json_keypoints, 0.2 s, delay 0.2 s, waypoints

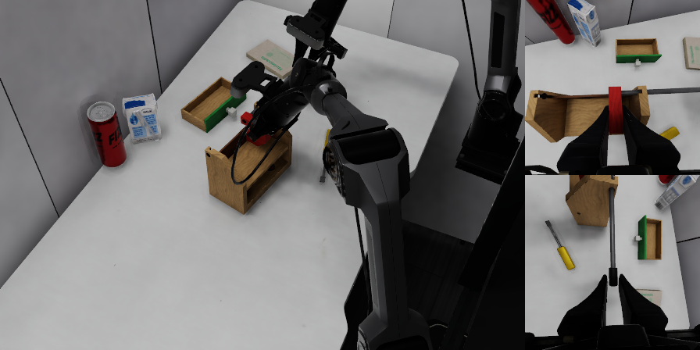R 397 -230 137, 22 37 -90, 97 -15 17, 14. L 396 -37 128, 52 -9 -85, -16 -99 0, 18. Camera -14 731 1023, 30 -57 -77, -89 -46 0
{"right": {"points": [370.6, -274.0, 245.3, 380.1, -227.3, 133.8, 412.9, -232.4, 139.6]}, "left": {"points": [334.3, -26.8, 230.7, 393.1, -55.8, 128.5, 399.2, -18.4, 128.4]}}

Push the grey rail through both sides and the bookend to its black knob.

{"right": {"points": [370.0, -273.3, 245.7, 386.8, -228.2, 135.3, 406.2, -231.4, 138.8]}, "left": {"points": [334.6, -25.3, 230.5, 392.7, -61.5, 128.8, 400.5, -11.6, 128.1]}}
